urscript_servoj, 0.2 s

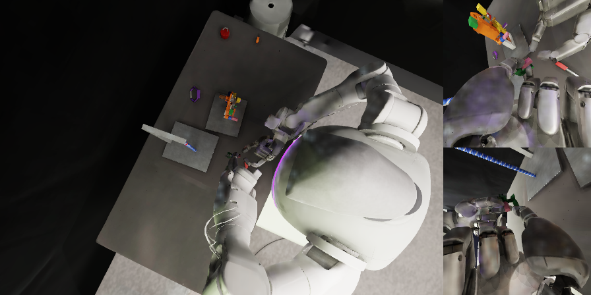R joints 4 -47 44 117 109 -31 -20, 291 13 156, 82 58 -7, 46 -72 -52, 26, tips -52 -69 199, -49 -101 198, -29 -70 100, -9 -76 95, 8 -85 85. L joints 136 -21 -64 125 74 -30 -9, 322 35 159, 7 -82 -57, -18 55 -82, 9, tips -41 88 189, -41 105 190, -23 78 97, -4 79 90, 17 85 83. Camera 347 107 1089, 4 -9 -100, -90 -44 0
servoj([0.0633, -0.8273, 0.7626, 2.0407, 1.9035, -0.5398, -0.3413]) # right
rq_move(184) # right
set_thumb([-0.052, -0.069, 0.199]) # right
set_index([-0.049, -0.101, 0.198]) # right
set_middle([-0.029, -0.070, 0.100]) # right
set_ring([-0.009, -0.076, 0.095]) # right
set_little([0.008, -0.085, 0.085]) # right
servoj([2.3689, -0.3692, -1.1116, 2.1843, 1.2869, -0.5261, -0.1584]) # left
rq_move(231) # left
set_thumb([-0.041, 0.088, 0.189]) # left
set_index([-0.041, 0.105, 0.190]) # left
set_middle([-0.023, 0.078, 0.097]) # left
set_ring([-0.004, 0.079, 0.090]) # left
set_little([0.017, 0.085, 0.083]) # left

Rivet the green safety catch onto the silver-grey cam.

servoj([0.0740, -0.8151, 0.7606, 2.0315, 1.9050, -0.5437, -0.3352]) # right
rq_move(178) # right
set_thumb([-0.051, -0.070, 0.199]) # right
set_index([-0.048, -0.101, 0.198]) # right
rq_move(255) # left
set_thumb([-0.041, 0.087, 0.190]) # left
